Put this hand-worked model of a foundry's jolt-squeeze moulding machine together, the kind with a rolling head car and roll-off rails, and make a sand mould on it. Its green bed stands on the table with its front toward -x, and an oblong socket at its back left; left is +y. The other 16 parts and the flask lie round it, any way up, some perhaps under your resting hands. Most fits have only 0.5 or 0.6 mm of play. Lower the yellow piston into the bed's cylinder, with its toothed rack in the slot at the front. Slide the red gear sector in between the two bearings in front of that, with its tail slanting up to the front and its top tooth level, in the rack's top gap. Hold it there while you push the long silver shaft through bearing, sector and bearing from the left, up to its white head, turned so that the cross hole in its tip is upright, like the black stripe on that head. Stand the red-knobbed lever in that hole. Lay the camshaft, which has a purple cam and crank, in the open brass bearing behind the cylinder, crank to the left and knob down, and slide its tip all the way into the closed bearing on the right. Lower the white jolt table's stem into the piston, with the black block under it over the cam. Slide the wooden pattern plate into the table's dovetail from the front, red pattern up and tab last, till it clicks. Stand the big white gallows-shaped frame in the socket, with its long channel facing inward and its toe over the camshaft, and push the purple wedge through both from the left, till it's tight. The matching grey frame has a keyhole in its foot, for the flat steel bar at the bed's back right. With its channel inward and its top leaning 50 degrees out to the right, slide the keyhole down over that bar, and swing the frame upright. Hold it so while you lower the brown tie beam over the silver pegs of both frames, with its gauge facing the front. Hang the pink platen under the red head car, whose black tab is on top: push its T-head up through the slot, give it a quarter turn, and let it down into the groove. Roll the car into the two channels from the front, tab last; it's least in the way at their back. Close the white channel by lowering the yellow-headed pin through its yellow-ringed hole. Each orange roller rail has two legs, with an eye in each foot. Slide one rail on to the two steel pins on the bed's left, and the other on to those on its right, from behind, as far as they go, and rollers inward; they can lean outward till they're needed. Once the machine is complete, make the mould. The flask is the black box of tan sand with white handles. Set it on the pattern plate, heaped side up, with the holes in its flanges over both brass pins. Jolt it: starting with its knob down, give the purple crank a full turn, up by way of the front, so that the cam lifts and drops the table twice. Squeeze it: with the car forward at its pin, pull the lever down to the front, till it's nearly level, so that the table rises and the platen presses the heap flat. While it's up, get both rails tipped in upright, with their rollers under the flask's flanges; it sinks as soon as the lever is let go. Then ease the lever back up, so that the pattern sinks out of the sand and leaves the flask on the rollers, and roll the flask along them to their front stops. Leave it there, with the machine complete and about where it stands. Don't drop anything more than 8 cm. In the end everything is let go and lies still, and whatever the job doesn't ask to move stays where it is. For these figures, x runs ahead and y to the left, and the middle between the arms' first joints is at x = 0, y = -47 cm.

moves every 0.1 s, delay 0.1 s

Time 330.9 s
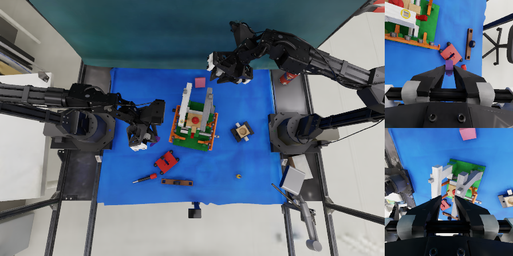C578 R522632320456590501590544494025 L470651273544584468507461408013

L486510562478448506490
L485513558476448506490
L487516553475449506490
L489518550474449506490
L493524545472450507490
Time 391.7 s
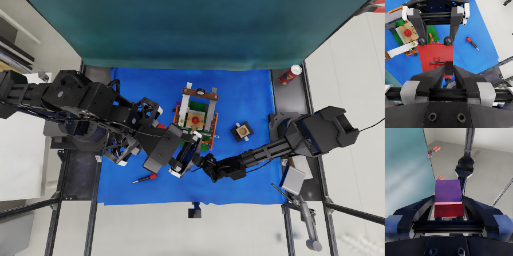C578 R480625267418466545453496412052 L473611264512598487449495414015

L499501502
L499501501
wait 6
L500501500
L501501501
L501502500
L501503500
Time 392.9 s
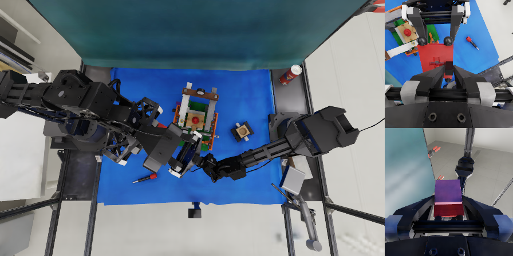C578 R480625267418466545453496412052 L473612264511598487449494414015

L501503500
L501502500
L501502500
L500503500
L500503500
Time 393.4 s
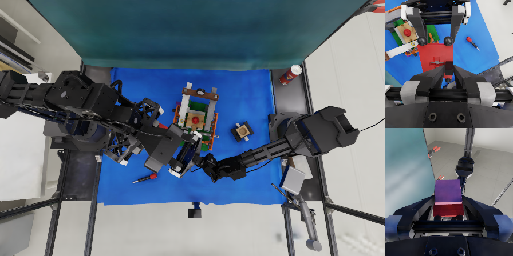C578 R480625266418466545453496412052 L473613264511598487449494414015

L501503500
L501503499
L501503500
L500502500
hold
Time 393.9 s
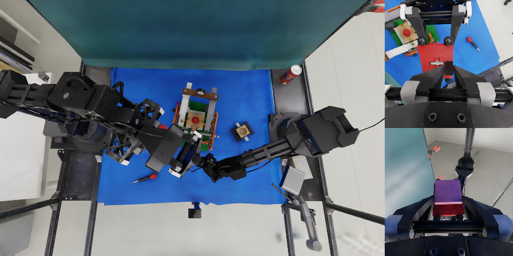C578 R480625266418466545453496412051 L473614264511598487449494414015

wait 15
L501501500
L501503499
L501504499
L501505499501501501490
L501506498
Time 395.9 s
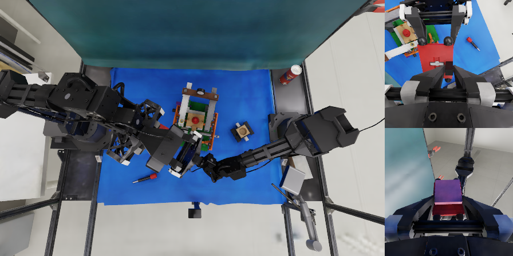C578 R480625267418466545453496412051 L473615264511598486449494414015

L501506498
L501507498
L501506498
L501505498
L501503499
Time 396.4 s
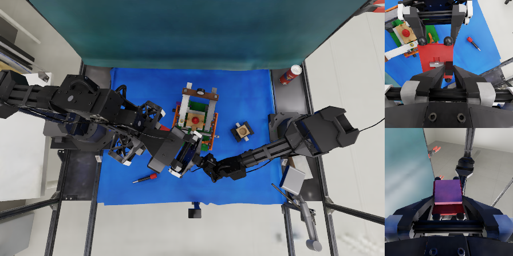C578 R480625267418466545453496412051 L473616264511599487449494414015

L501503498
L500502498
L501502499
hold
hold
hold
L500502499
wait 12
L501501500500497500490
L501501499499495501490
L502500499499490501490
L503500499499487502490
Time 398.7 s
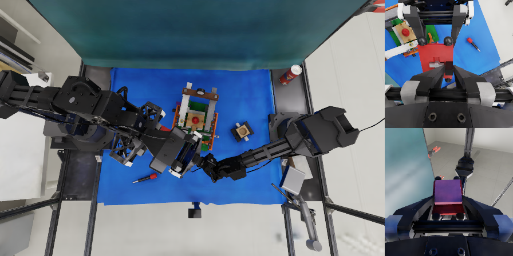C578 R480625266418466545453496412051 L474617264511599487452494413014

L504499499498483502490
R500498501 L505498499498480502490
L506499500498478503490
R500498500 L506499500498478503490
R500497501 L506498500498478503490
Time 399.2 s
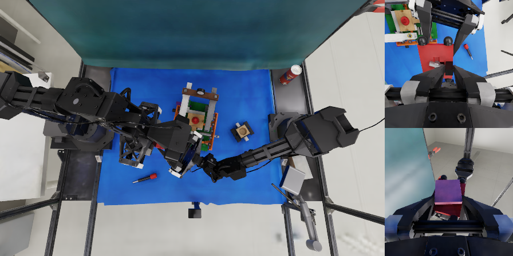C578 R480625266417466545453496412051 L476617263511599487483489402015

L506498500497477503490
R500498500 L506499501497477503490
L506498502497477503490
R500498501 L506499502498477503490
R500498502 L506498504498477503490
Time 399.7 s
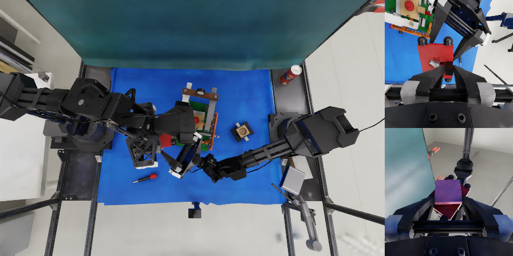C578 R480625266417466545454496411051 L478617263511599487519485403015

L506498504497477503490
R500498502 L506499504497477503490
R500499502 L506499505497477503490
R500499502 L505499505497477503490
R500498502 L505499505498477503490
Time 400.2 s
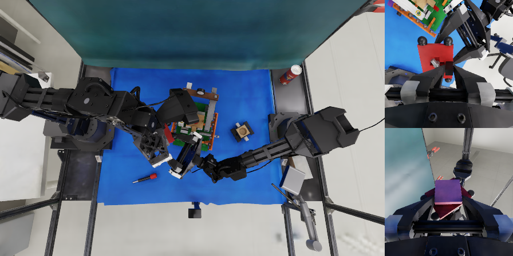C578 R480625266417466545454496411051 L480616264511599487552483416015

R500499502 L505499506498477503490
R500499502 L504499506497477503490
R500499502 L504499506497477503490
R500499502 L504499506498478503490
L504499506498479503490
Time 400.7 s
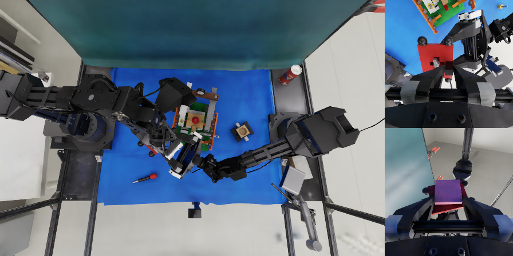C578 R480625266417466545454496411051 L482616266511599487579483441015

L503499504499487502490
L502499502499495500490
L501499502
L501499502
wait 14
L500499502
hold
L501499502
R500500501500501500514 L501499501500498500490
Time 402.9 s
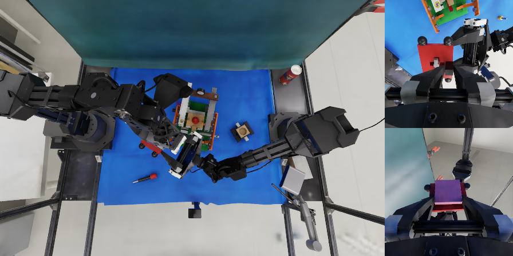C578 R480625266417466545454496412051 L483616266511599487585484449015

R500499500500500500514 L501498502500497500490
R500500501500500500512 L501497502500497500490
R501502496 L499495501
R501502495 L500495501
R501503496 L499495501
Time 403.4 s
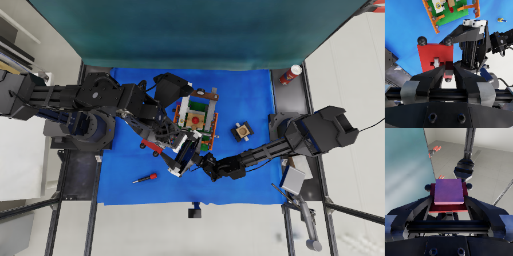C578 R479624267418465546453495412064 L483617267511599488586484451015

R501502496 L499495501
R501502496 L499495501
R501502496 L499495501
R501502496 L499495500
R501503497 L500496501
R501502498 L500497500
R501502498
R500502498
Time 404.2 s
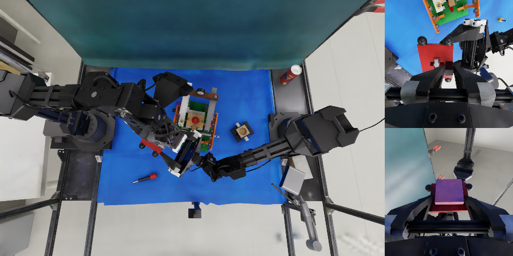C578 R479624267418465546453495412064 L483616267511599488586484451015

R500502498 L500498500
R500501498
R500502499
R500502499
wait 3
R510505495
R520509488
R527504478504498498500
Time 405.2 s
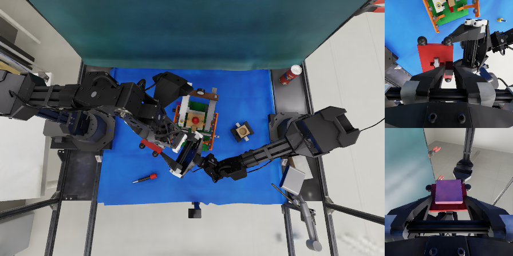C578 R481626266418466545453496412064 L483616267511599488586484451015

R529498471507496497500
R521476464517492494500
R512459460525490492500
R511446459531488493500
R514444459534488494500
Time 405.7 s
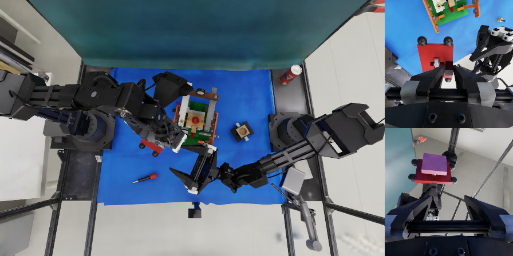C578 R491615249410465525465526410064 L483616267511599488586484451015

R521444457538489497500
R526445456541489499500
R533447459545491502500
R538448462547492505500
R542454469550494509500
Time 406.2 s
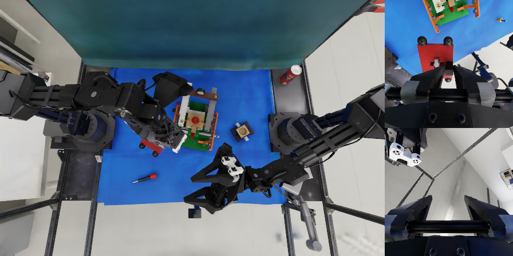C578 R502591233408462490477573435064 L483616267511599488586484451015

R545460475552496511500
R544472486554500512500
R542482495555502513500
R536497507555505512500 L507509498502509500490
R530508517555508511500 L514519495504519500490
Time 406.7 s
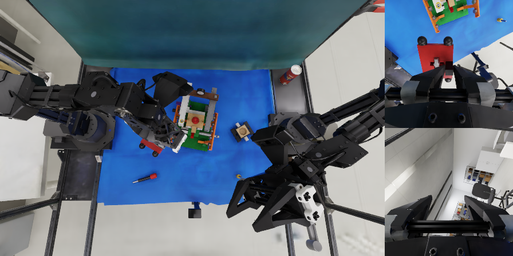C578 R524573226416468457462592506064 L483616267511599488585484450015

R519525533555511507500 L523536492506533501490
R514536543554512504500 L529549489508542502490
R505550552549514497500 L530558487508548503490
R501557557544515493500 L529562486508550503490
R499562558537515488500 L526564489508551504490
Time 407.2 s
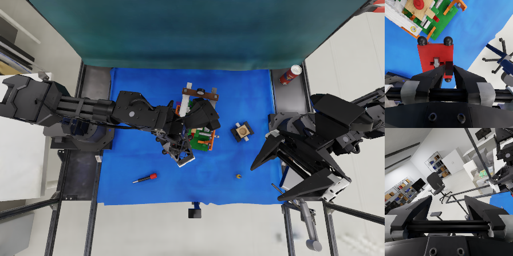C578 R536582243411497455461554574064 L493631263506600493542491410014

R498563558531515485500 L523566490508551505490
R502563556526514482500 L516551502506537504490
R506564556523513480500 L512536513503523503490
R512563555521512479500 L506519517501511503490
R516563554519512478500 L503514519501503503490
